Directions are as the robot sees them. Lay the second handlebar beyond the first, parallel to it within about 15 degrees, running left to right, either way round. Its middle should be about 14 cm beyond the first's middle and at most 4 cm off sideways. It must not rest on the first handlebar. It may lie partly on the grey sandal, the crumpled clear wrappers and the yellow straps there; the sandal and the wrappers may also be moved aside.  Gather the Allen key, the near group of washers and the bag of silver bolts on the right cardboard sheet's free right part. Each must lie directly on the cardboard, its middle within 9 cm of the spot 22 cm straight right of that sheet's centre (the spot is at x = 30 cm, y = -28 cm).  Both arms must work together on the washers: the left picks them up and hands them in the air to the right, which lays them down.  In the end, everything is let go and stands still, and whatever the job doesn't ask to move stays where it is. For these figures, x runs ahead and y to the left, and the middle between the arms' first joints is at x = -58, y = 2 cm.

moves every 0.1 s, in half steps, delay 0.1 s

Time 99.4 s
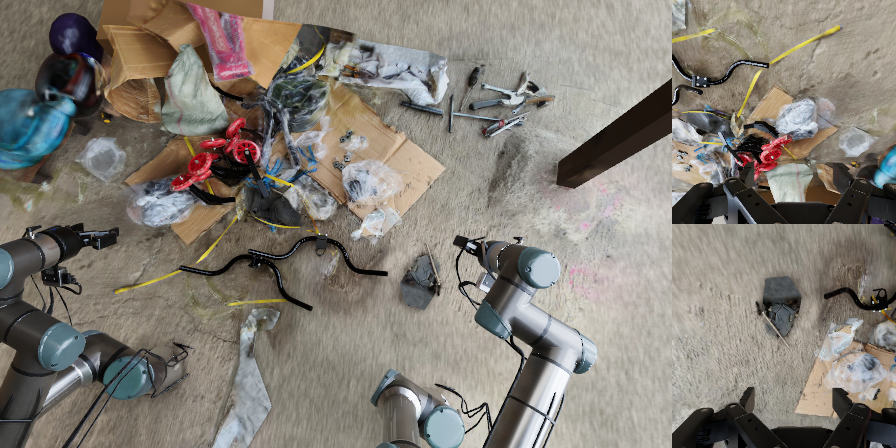C574 R591756309491595529412479543087 L351731312505587549401500512088

R342654626469538512500
R327662615470540508500
R363626582477530505500
R356630572477530501500
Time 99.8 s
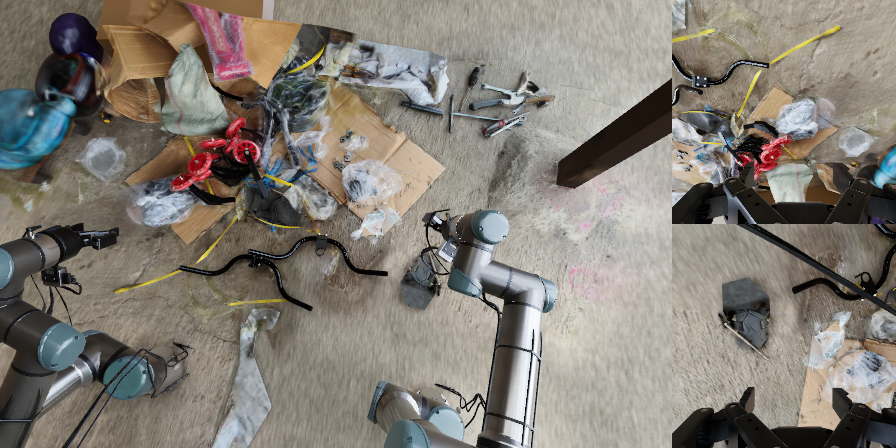C574 R573775324490598518421481559087 L351731312505587549401500512088

R348636561478530499500
R333650555478530497500
R320658546479532495500
R316660534480532493500
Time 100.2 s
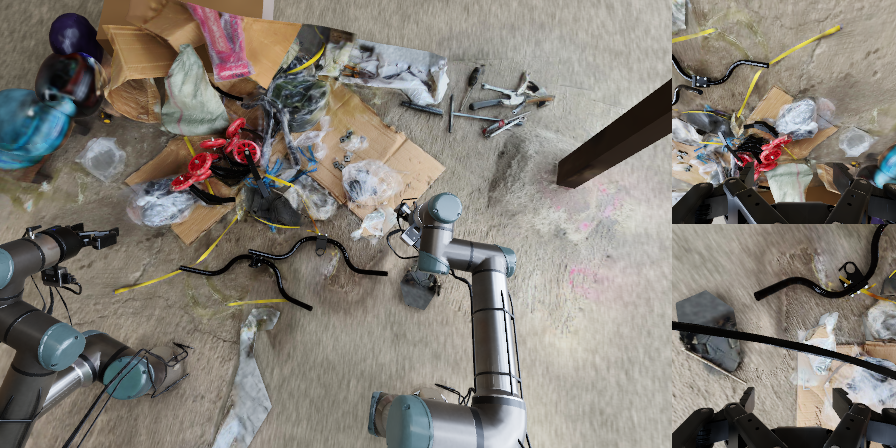C574 R555791331492599510429488569087 L351731312505587549401500512088

R323656521483530490500
R335646511485526490500
R354632502487524491500
R375614497491520491500
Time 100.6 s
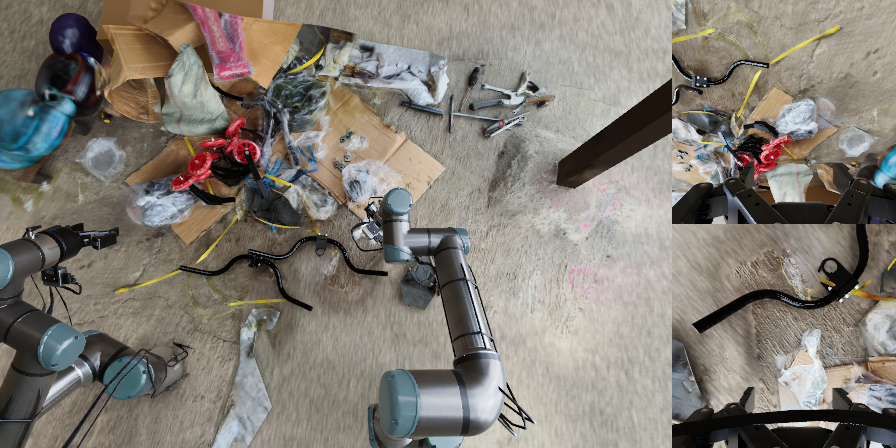C574 R534809333497600503438496578087 L351731312505587549401500512088

R399590494493516493500
R426566494496512495500
R453542496498508496500
R472524497
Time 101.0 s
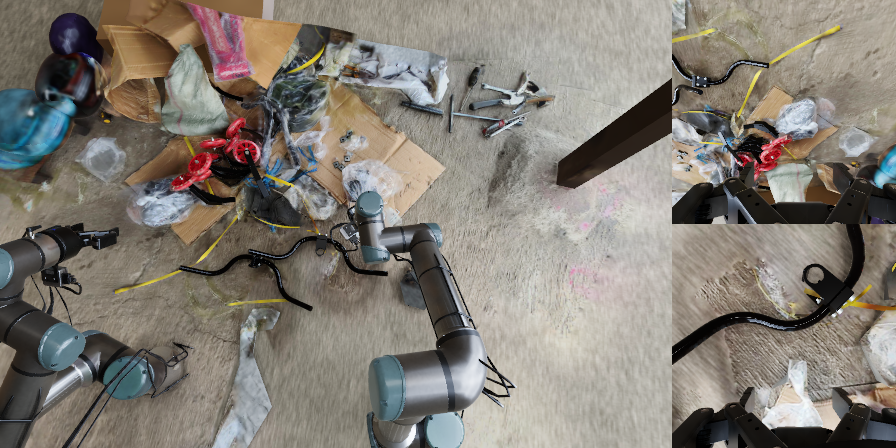C574 R522820332500600500443500582087 L351731312505587549401500512088

R486512500
R494506501
hold
hold
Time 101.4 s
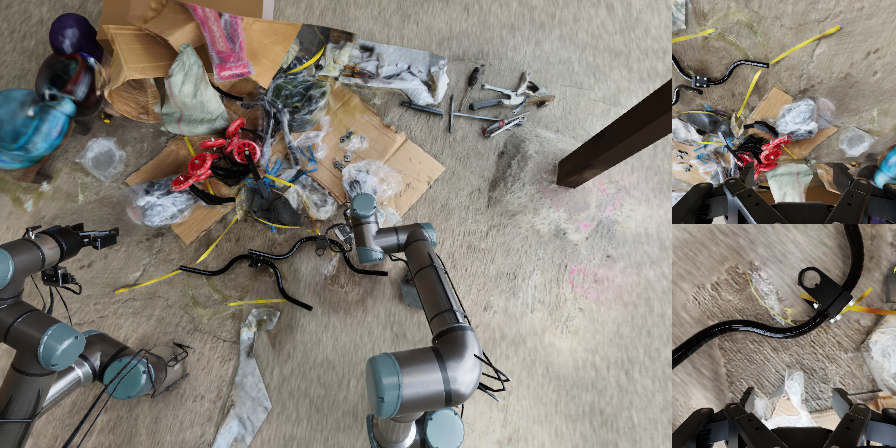C574 R521821332500600500444500583087 L351731312505587549401500512088

hold
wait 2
R500510503500500500488
R500522503500500500488
R500534503500502500488
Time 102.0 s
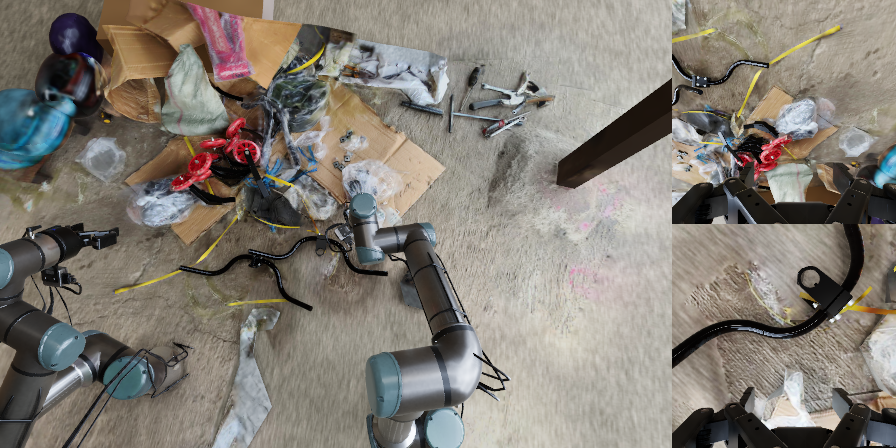C574 R521822332500600500444500583087 L351731312505587549401500512088

R499536502
R500542500500502500484
R500546500500504500490
R500548500500504500490
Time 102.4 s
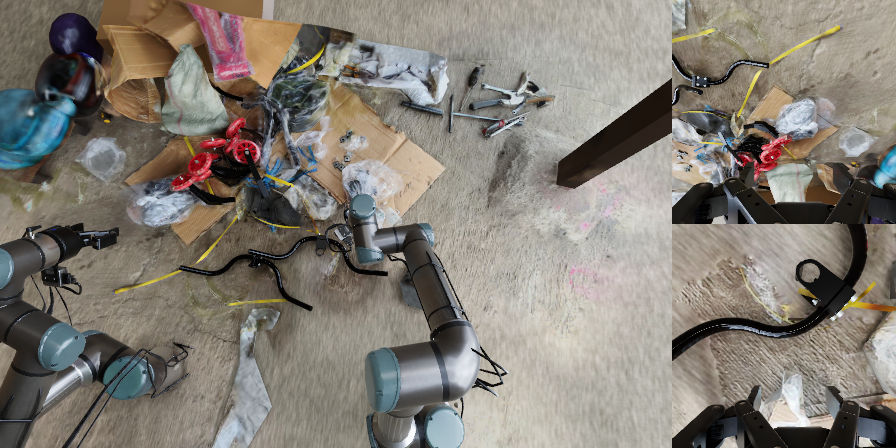C574 R520826333500600501444500583075 L351731312505587549401500512088

R501544498497502500490
R501538498497502500495
R502526497497502500460
R502516497500500500460
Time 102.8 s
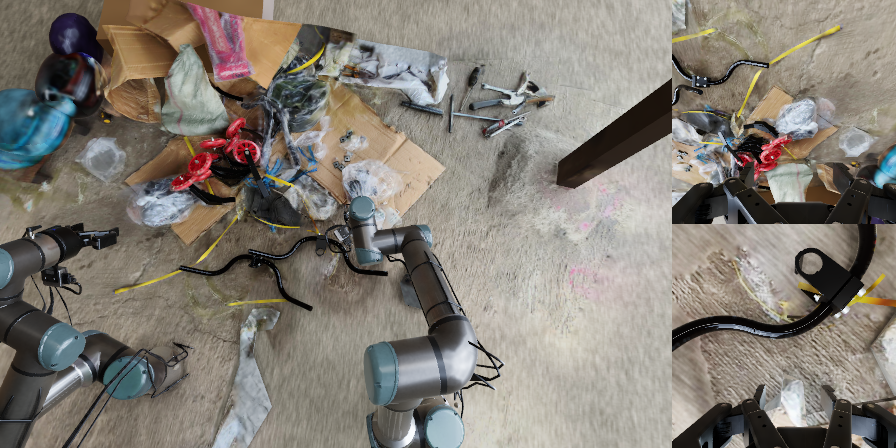C574 R520831333500600500445500584065 L351731312505587549401500512088

R501510496500500500460
R500506497
R500504497500500500460
R500504497500500500460
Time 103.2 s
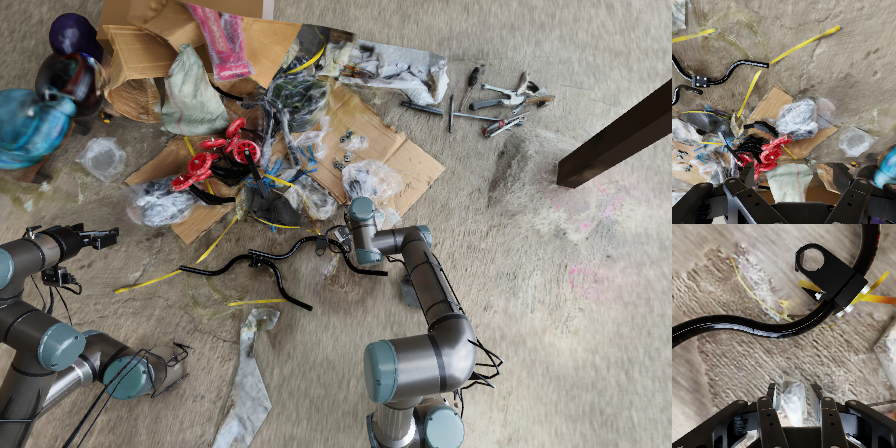C574 R521832333500600500445500584028 L351731312505587549401500512088

R500502497500500500471
R500502497500500500474
R500502497499500502476
R500502497499500502476
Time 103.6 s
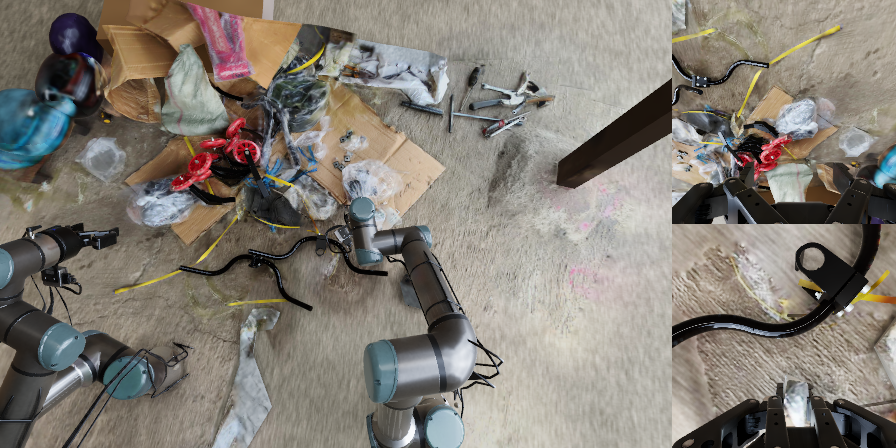C574 R521832333500600500445500584024 L351731312505587549401500512088

R500502497499500502476
R500502497
R500502497
R500502497
R500502497
R502490497
R505478496
R508466496
R510456497
R508452499
R508450499
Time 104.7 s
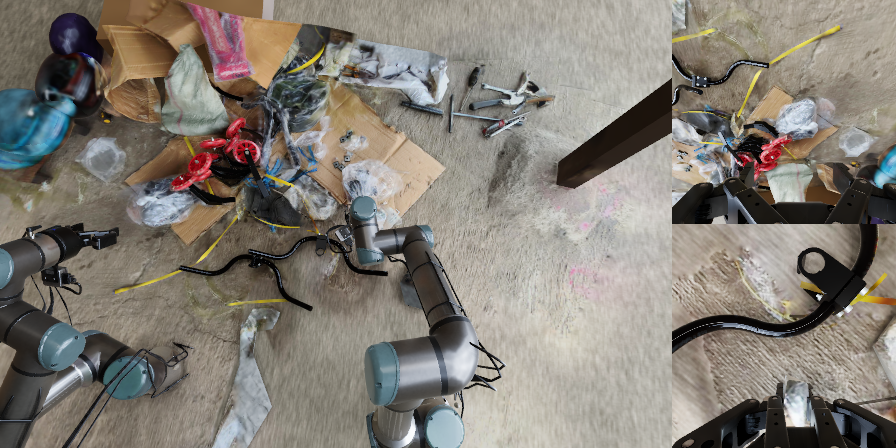C574 R521829333500600500445500584024 L351731312505587549401500512088

R508450499
R510448500
R510446500
R510446500
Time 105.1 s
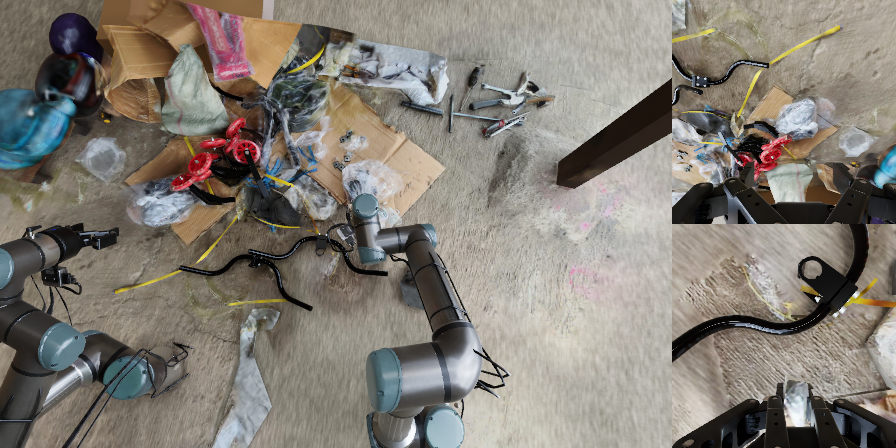C574 R522823332500600500445500584024 L351731312505587549401500512088

R510446500
R510446500
R508452499
R508452499
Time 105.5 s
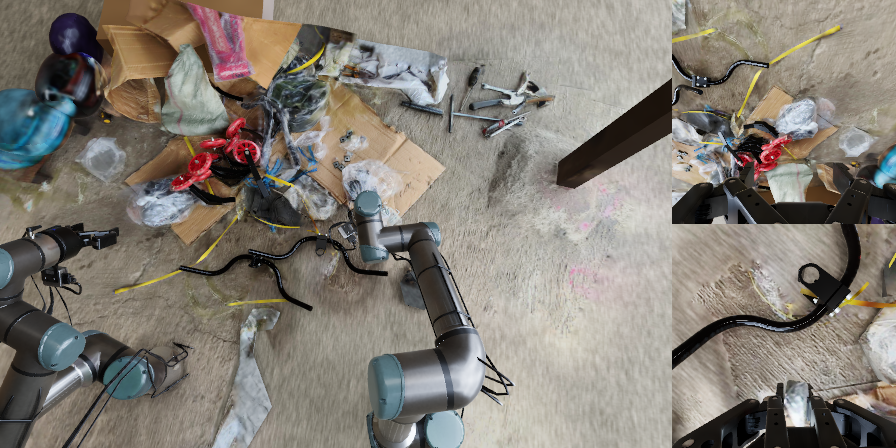C574 R524818332500600500445500584024 L351731312505587549401500512088

R508452499
R508450499
R510448500
R510446500
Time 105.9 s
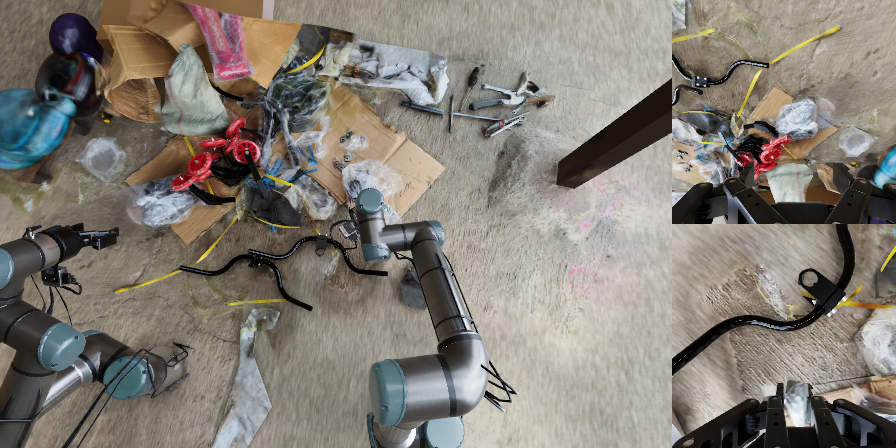C574 R525812332500600500445500584024 L351731312505587549401500512088

R510446500
R511446498
R508454499
R508454499
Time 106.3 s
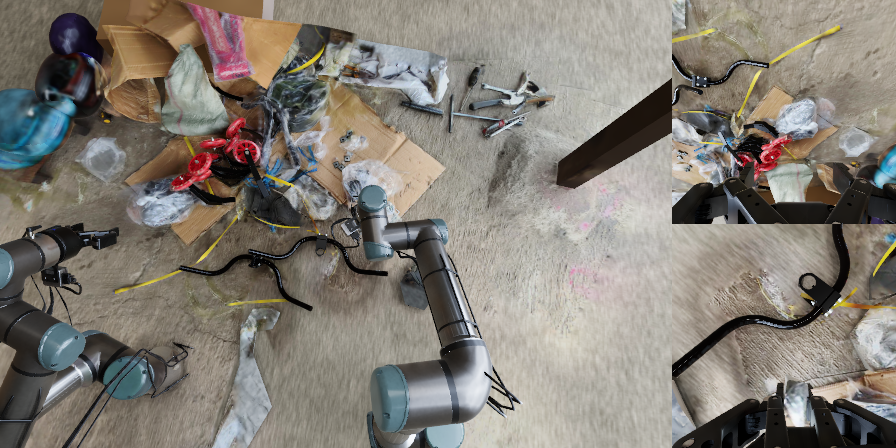C574 R526807332500600500445500584024 L351731312505587549401500512088

R508452499
R508450499
R510448497
R508458499
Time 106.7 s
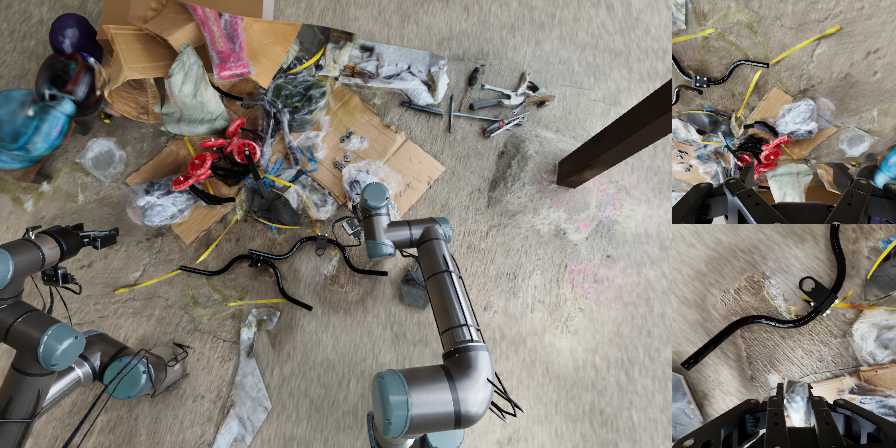C574 R527802332500600500445500584024 L351731312505587549401500512088

R506468499
R503480500
R503486500
R501492498
